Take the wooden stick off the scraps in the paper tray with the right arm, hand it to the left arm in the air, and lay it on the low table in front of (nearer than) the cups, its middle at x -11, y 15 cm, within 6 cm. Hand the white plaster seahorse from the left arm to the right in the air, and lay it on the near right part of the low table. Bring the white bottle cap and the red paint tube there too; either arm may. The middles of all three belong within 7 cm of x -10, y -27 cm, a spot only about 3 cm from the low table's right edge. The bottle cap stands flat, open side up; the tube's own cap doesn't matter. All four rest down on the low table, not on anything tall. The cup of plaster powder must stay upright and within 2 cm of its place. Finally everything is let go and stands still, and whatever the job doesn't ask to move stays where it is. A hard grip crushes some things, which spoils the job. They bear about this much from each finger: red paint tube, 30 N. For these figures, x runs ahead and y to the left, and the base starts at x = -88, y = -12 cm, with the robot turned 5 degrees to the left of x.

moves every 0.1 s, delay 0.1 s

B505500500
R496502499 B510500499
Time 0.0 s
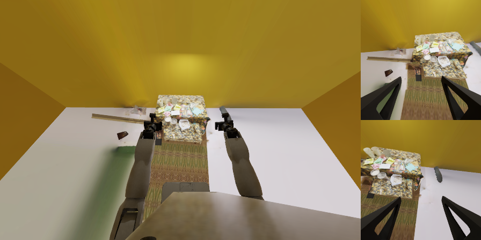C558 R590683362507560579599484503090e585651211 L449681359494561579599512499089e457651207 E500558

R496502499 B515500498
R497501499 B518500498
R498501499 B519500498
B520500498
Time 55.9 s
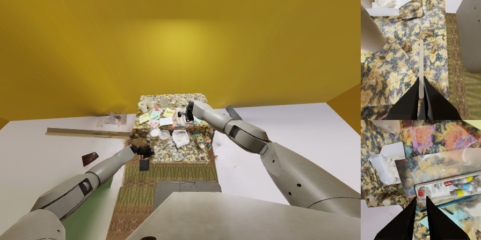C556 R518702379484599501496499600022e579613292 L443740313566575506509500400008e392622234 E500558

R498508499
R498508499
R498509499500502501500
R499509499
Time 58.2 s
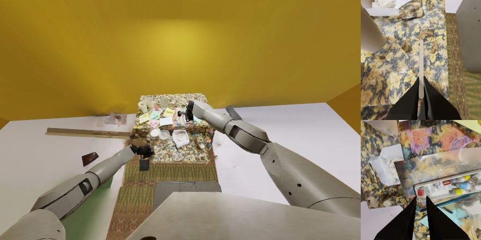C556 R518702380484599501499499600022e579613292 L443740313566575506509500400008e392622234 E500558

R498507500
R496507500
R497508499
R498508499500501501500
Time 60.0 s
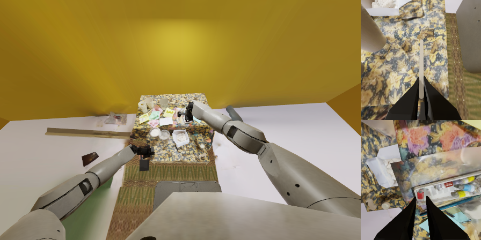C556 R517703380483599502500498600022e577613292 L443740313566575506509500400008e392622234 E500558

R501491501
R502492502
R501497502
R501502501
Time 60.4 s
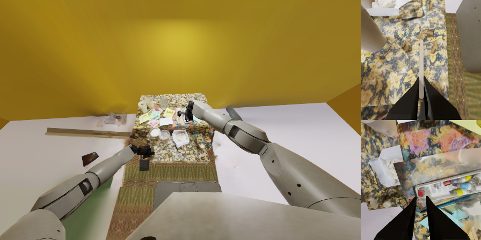C556 R517701380483599502500498600022e579613292 L443740313566575506509500400008e392622234 E500558

R500505501
R500506501
R499506501
R497506500
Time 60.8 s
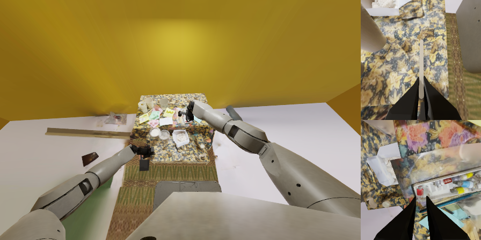C556 R518703381483599502500498600022e578613292 L443740313566575506509500400008e392622234 E500558

R497507499
R498508499
R499508500
R499507500
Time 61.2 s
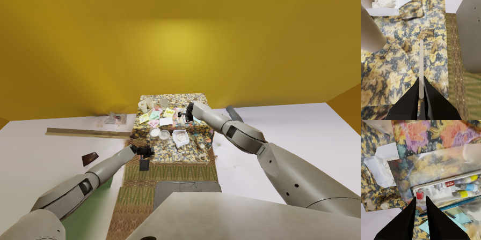C556 R518706381483599501500499600022e576613292 L443740313566575506509500400008e392622234 E500558

R498506500
R500500500
R500500500
hold
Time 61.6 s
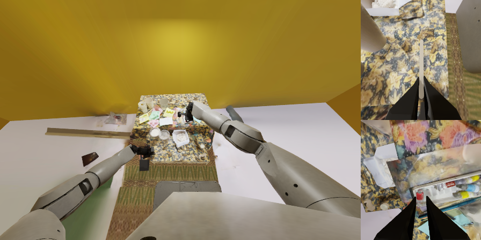C556 R517706381483599501500499600022e574613292 L443740313566575506509500400008e392622234 E500558

hold
R500500500
R501499500
R499499502500496500500
R497499505500493500500
R496498508500491500500
R497498507501494500500
R498498504
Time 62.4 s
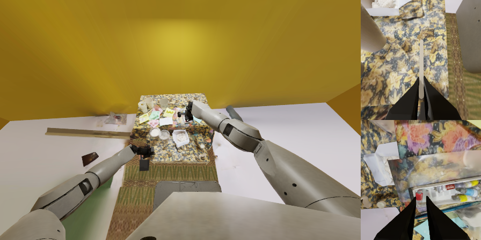C556 R516706382482598500491499600022e572611293 L443740313566575506509500400008e392622234 E500558

hold
hold
R500498501
R500498501
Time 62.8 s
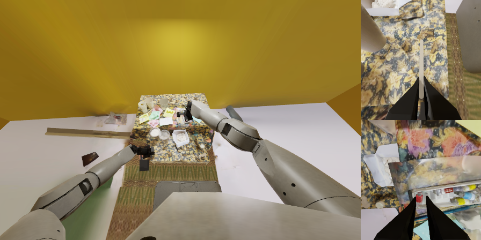C556 R515705383482598499490499599022e570611294 L443740313566575506509500400008e392622234 E500558

hold
R501499502
R500499503
R500502503
R500505502
R497505501
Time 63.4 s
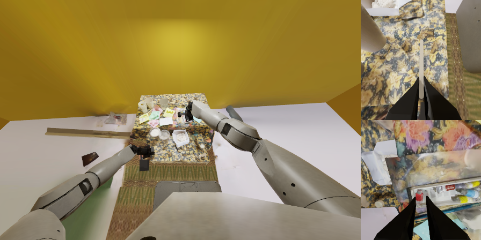C556 R517707383483598499490499600022e569611294 L443740313566575506509500400008e392622234 E500558

R496502500
R497500500
hold
hold
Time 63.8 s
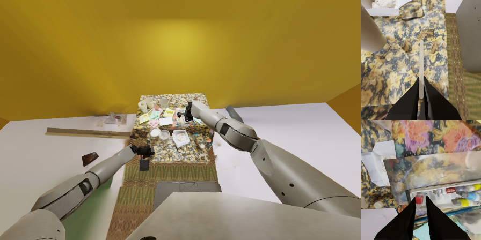C556 R516708383482598499490499599022e568611294 L443740313566575506509500400008e392622234 E500558

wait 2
R500500500500500500495 L500500500500500500522
R500500500500500500495 L500500500499500501522
R500499500500500500495 L500500500500500500515
R500500500500500500495
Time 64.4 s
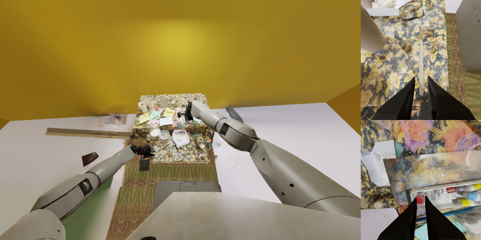C556 R516708383482598499490499599016e567611294 L443739314566575506508500400029e392622234 E500558

R500500500500500500495
R500500500500500500495
hold
hold
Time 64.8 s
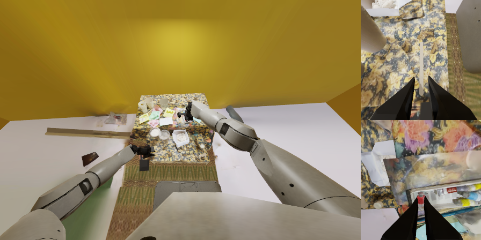C556 R516708383482598499490499599012e568611294 L443740314566575506508500400029e392622234 E500558

R500499500500500500507
R502485495 L499496500
R505472490500501500500 L498492499
R508467488 L497491499
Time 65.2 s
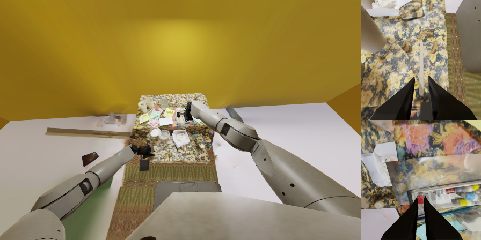C556 R513703381482598500489498599012e573611293 L443739314566575505508500400029e392622234 E500558

R519482481500503501500 L494491500
R523495471499504501500 L494491500
R523504461498503501500 L495490499
R516508470 L497493499
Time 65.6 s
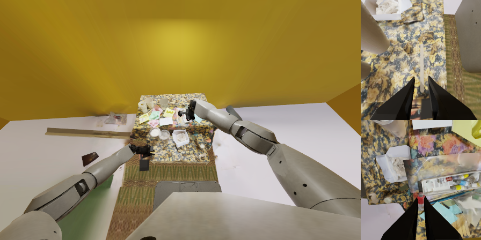C556 R519696375481598502493497600012e589613290 L442736314566575506508501400029e390620233 E500558

R514509473499501501500 L496494499
R512508472500502502500 L497493498
R512508465499502502500 L497490498
R514510475 L496493499
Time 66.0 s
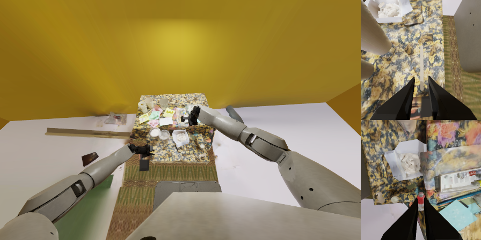C556 R523699364480598502494497600012e599616283 L442733314566575506508501400029e388618232 E500558

R516515476 L495494499
R515516474500502501500 L496493499
R515517468 L497490499
R511515473 L497493500
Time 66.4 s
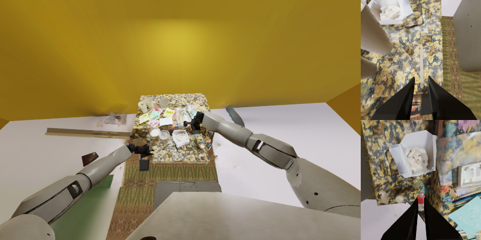C556 R529704354478598503496496600012e608620275 L441730314566575506508501400029e386617232 E500558

R513517475 L496493499
R513517474499502500500 L496493499
R514519470 L496491499
R511515476 L495493500
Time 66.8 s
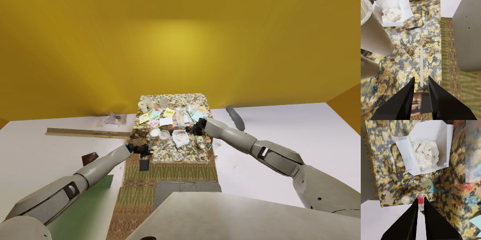C556 R533711345478598503497497600012e613622268 L440728314566575506508501400029e384615231 E500558

R512516475498501501500 L496493499
R512517473 L497492498
R514519470 L497491498
R512515476499501500500 L496493499
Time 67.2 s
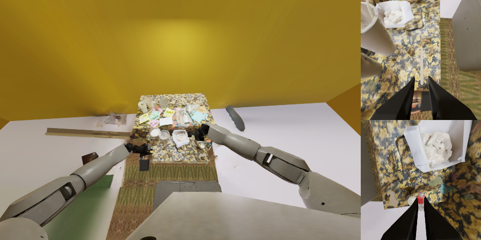C556 R538717336478598502498497600012e617624261 L439725314566575506508501400029e383613230 E500558

R512516475 L496493500
R511517473499502501500 L497492499
R513520469 L497490499
R510515476 L496493499
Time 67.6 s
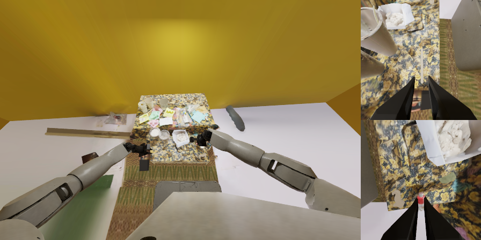C556 R541723329478597503500497600012e621626256 L439723314566575506508501400029e381612230 E500558

R510518480 L495493499
R506519486 L496493498
R505518489 L497492498
R503515490 L497494499
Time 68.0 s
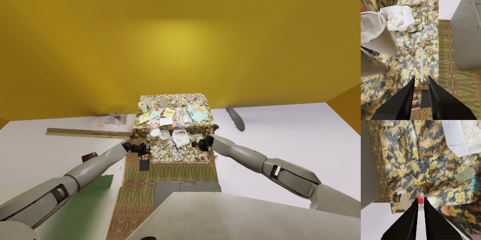C556 R546731322478597502500497600012e622627250 L438720313566575506508501400029e379610229 E500558

R500513492 L497494499
R499512496 L498494499
R498510499 L498495499
R499508499 L497496499
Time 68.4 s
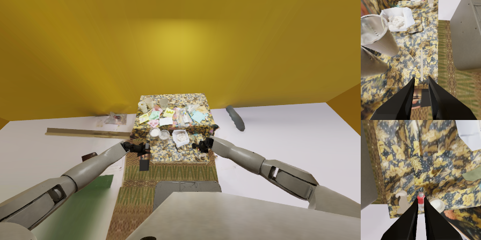C556 R546735320478597502500498600012e621629249 L437719314566575506508501400029e378609229 E500558

R499507498 L498496499
R499508498 L498495499
R499508497 L498495499
R498507497 L498496499
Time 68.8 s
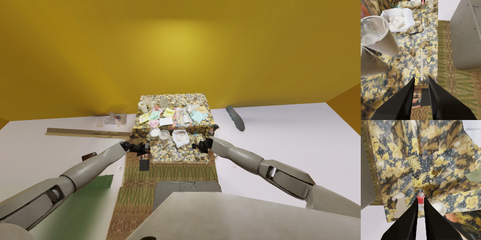C556 R546738321478597502500498600012e619630249 L437718313566575506508501400029e378608229 E500558

R499504497 L498498499
R499501498 L498499499
hold
hold
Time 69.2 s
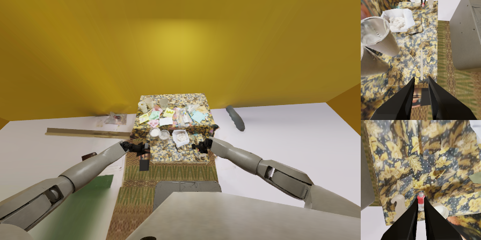C556 R546739320477597502500498600012e619630249 L437717313566575506508501400029e377608228 E500558

hold
hold
hold
hold
R500500499500501501514
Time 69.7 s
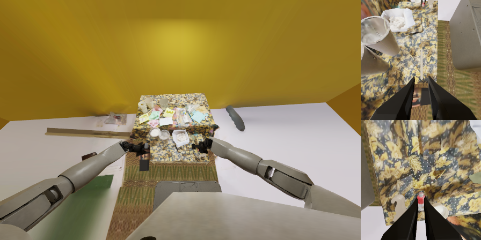C556 R546739320477597502500498600012e619630249 L436717313566575506508501400029e377607228 E500558

R501500499500501501513
R500478498500500500509
R500455501
R501440503
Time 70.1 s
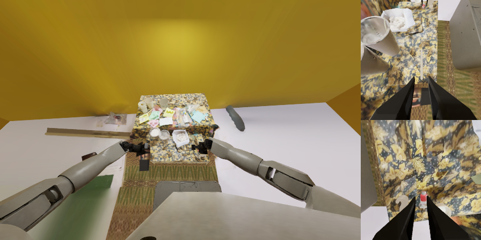C556 R544736318477597501500499600024e621629249 L436717313566575506508501400029e377607228 E500558

R506438510
R506462507
R504486503
R504500501
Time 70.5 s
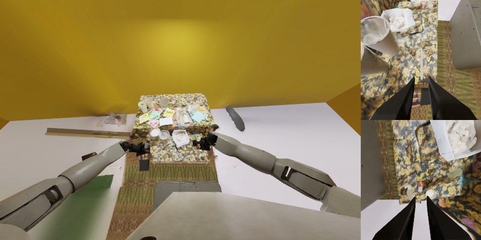C556 R546716321477597503500497600024e630623249 L436717313566575506508501400029e377607228 E500558

R499502496
hold
R499498501
R500498501
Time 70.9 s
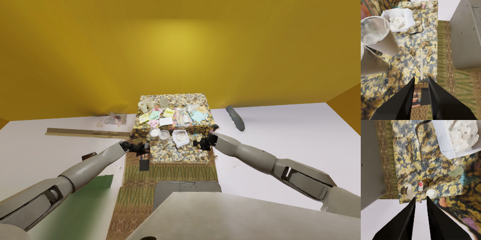C556 R546717320477597503500497600024e630623249 L436717313566575506508501400029e377607228 E500558

hold
hold
hold
hold
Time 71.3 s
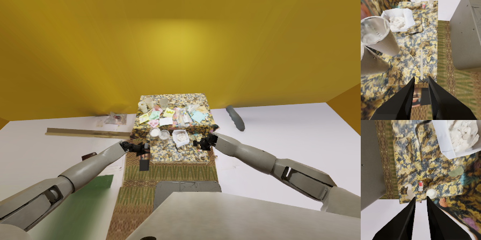C556 R546717320477597502500498600024e630623249 L436717313566575506508501400029e377607228 E500558

hold
hold
hold
hold
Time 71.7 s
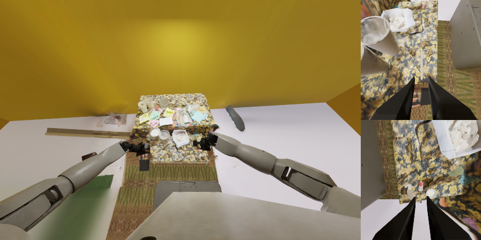C556 R546717320477597502500498600024e630623249 L436717313566575506508501400029e377607228 E500558

hold
hold
hold
hold
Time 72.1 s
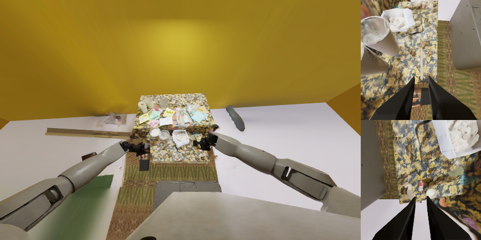C556 R546717320477597502500498600024e630623249 L436717313566575506508501400029e377607228 E500558

done
